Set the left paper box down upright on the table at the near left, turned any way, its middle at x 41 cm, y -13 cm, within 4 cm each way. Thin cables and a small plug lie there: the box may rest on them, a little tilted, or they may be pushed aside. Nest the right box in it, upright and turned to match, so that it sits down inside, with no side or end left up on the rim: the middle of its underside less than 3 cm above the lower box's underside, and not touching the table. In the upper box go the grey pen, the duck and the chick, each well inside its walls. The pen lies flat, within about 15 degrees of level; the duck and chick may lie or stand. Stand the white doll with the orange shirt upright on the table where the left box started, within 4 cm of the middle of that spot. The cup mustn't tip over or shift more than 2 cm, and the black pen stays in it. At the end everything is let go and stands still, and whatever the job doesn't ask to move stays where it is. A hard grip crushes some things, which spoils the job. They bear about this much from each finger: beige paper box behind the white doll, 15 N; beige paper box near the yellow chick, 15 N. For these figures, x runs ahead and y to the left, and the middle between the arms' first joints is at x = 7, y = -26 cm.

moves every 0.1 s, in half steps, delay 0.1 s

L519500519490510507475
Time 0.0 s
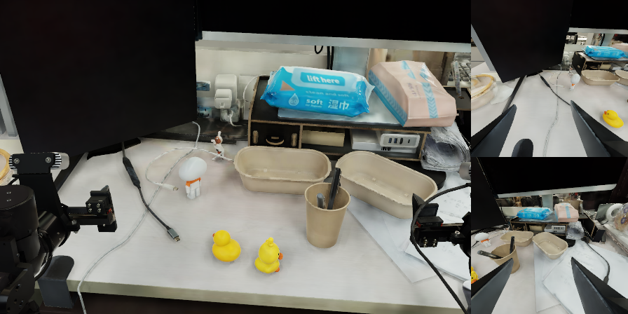C534 R579615397486513598599506514087 L442617404513516598599491488087

L538500536479520513475
L551486547481528517486
L551478551485530519500
L551488551481530519500
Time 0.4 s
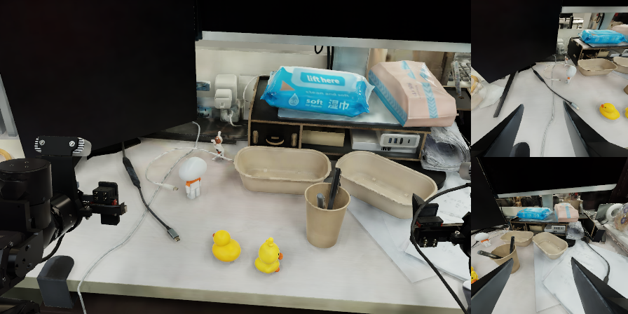C534 R579615397486513598599506514087 L448619410522533592597496478063

L551492551479530519500
L549498548477528517500
L546504544477528517500
L544506538477526517500
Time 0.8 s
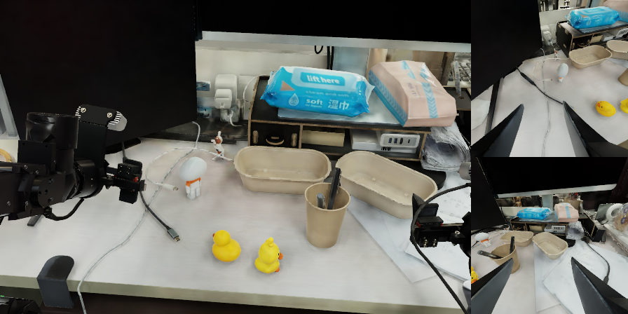C534 R579615397486513598599506514087 L457619420532550581592503462063

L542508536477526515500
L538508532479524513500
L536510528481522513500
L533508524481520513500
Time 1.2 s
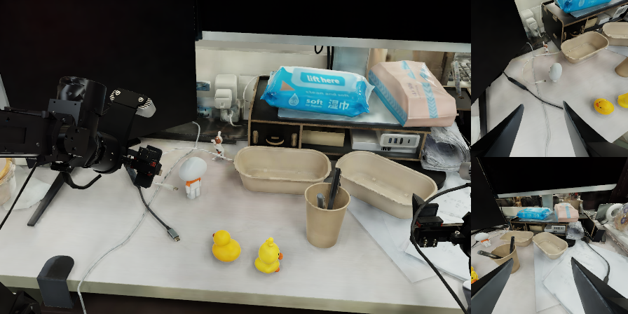C534 R579615397486513598599506514087 L464621427537564568586505449063

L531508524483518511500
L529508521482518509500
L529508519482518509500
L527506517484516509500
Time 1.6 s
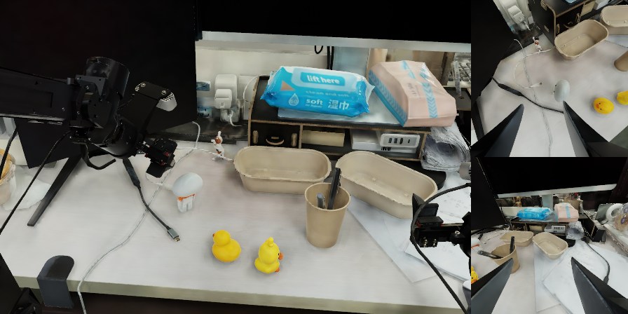C534 R579615397486513598599506514087 L469622433537574556580505440063

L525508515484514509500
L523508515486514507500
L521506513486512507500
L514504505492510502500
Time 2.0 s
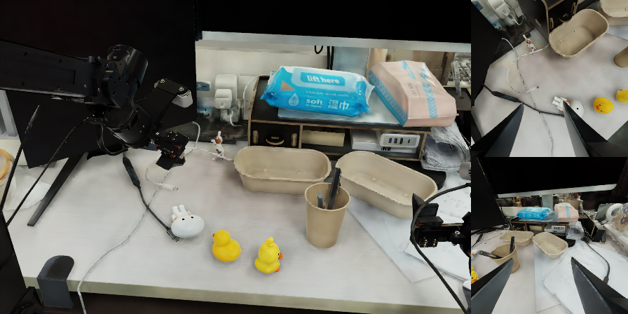C534 R579615397486513598599506514087 L473624437537581546575504434063

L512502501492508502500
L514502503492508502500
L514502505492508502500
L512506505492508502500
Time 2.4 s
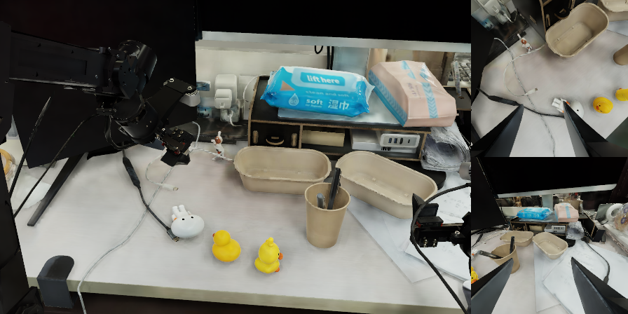C534 R579615397486513598599506514087 L475625439536584541572503431063

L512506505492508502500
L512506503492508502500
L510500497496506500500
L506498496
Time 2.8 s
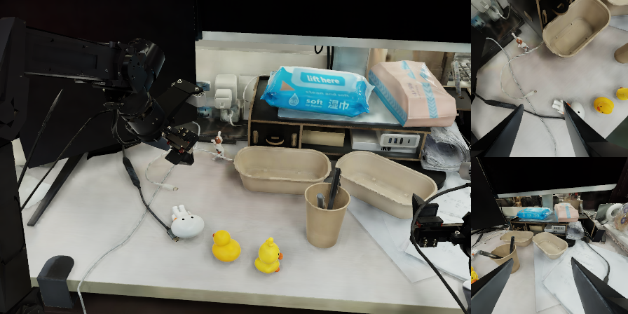C534 R579615397486513598599506514087 L477626440535586537570502429063

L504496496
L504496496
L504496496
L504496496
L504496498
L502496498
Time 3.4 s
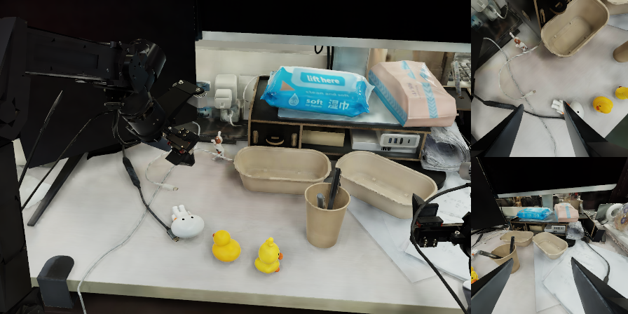C534 R579615397486513598599506514087 L477627440536586536569501428063

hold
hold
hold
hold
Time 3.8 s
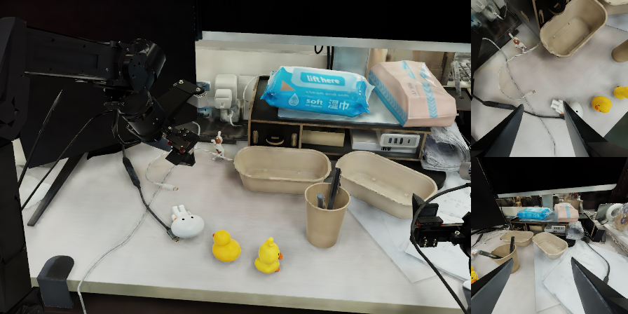C534 R579615397486513598599506514087 L477626440536586535569501427063

hold
L503502486500514506522
L506504470503528514522
L508506462505536518513
L506510464505538520500
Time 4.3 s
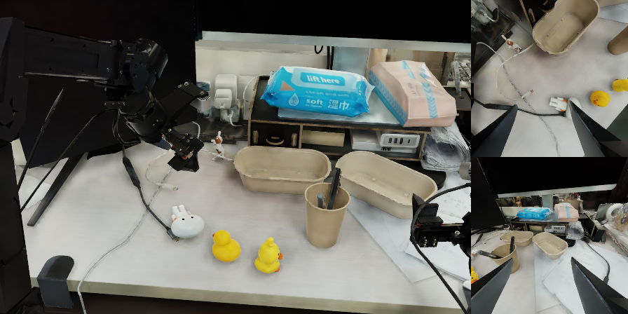C534 R579615397486513598599506514087 L479626437537587533561504421083

L500512468503538522500
L500512470503538524500
L501510472505538524500
L501506476507536524500
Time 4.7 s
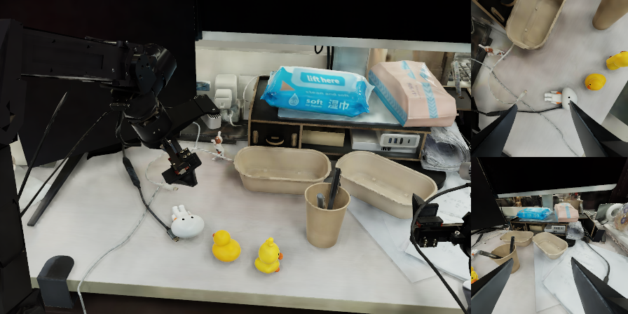C534 R579615397486513598599506514087 L480627431533591526538512408084

L499506478507536524500
L497508478505536524500
L497508480505536524500
L497508480505538524500
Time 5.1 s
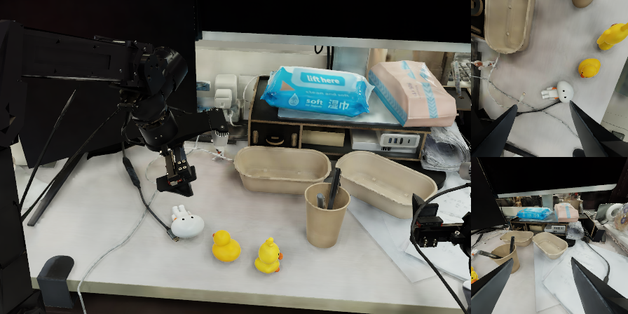C534 R579615397486513598599506514087 L481628426527593523514519403084

L497510482505538524500
L497512482505536524500
L497512484503536524500
L497514484503536524500
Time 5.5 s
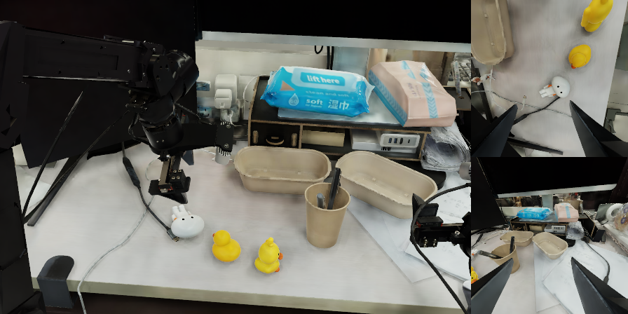C534 R579615397486513598599506514087 L482628423521596521488523403084

L495516484503536526500
L497516484505536526500
L495518486503536526500
L495518486503536526500
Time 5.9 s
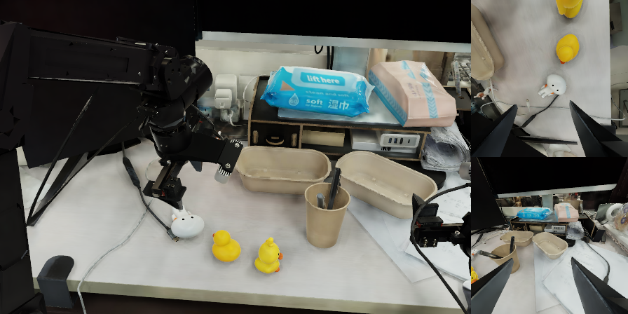C534 R579615397486513598599506514087 L483630420513597520464524410084

L493520486503538526500
L495518488503538526500
L493520488503536526500
L493520488503536526500
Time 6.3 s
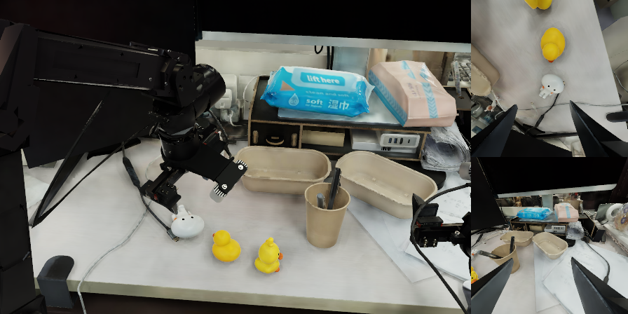C534 R579615397486513598599506514087 L483631418505598521441520422084

L493520490503536526500
L493520490503536526500
L494520492503536526500
L494518494503538526500
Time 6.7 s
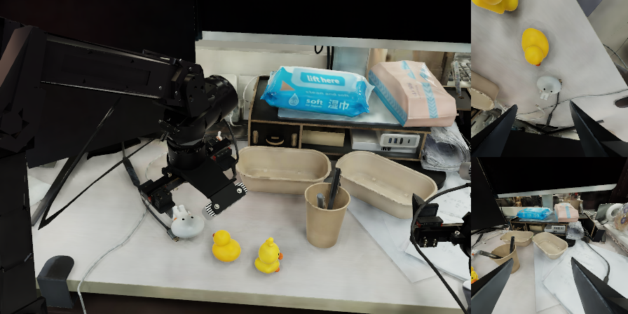C534 R579615397486513598599506514087 L484633416498597523424514436084

L494520496505538526500
L492520496505538526500
L492514498503522520500
L492510500501510512500
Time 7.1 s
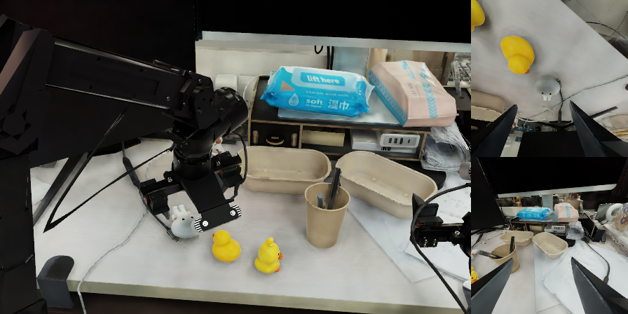C534 R579615397486513598599506514087 L484636415492596527409504458084

L492508500500502506500
L494506500
L494506500
L492506500
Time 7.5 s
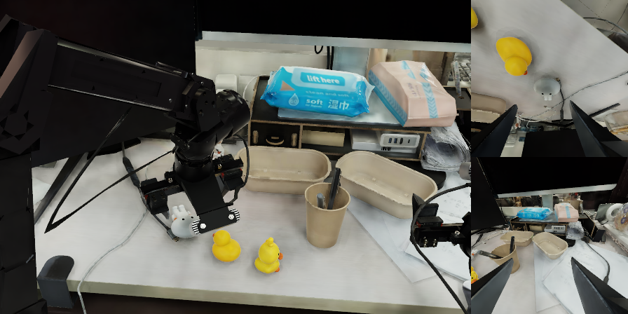C534 R579615397486513598599506514087 L484636415490595528408502461084

L492506498
L496504498
hold
hold
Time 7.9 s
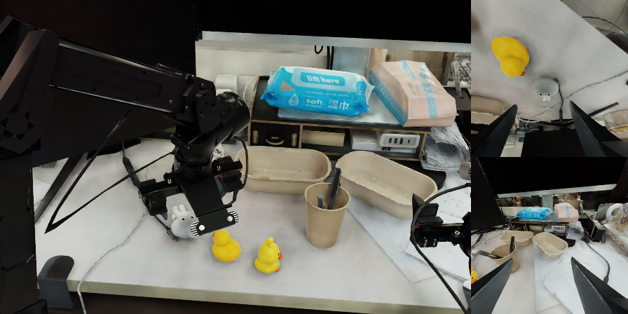C534 R579615397486513598599506514087 L483637415489595528408501461084

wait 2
L496520508
L493542516
L493554518
L497550516
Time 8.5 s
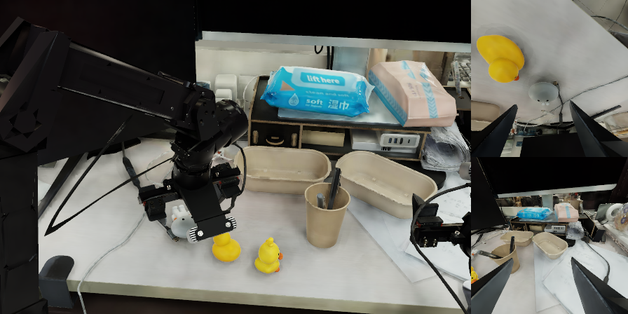C534 R579615397486513598599506514087 L482642416488595527408500460084

L501538512
L503530510
L502516506500500500460
L502510504500500500460
